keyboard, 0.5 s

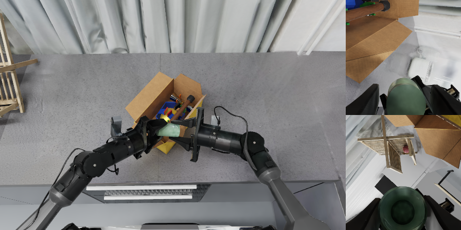R 2 635 287, -92 22 32, -10 66 -74, 43. L -40 623 283, 73 37 57, 23 -92 31, 51. Camera 864, 0 88 47, 100 0 0

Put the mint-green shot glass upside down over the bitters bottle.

R> x5 L> x21
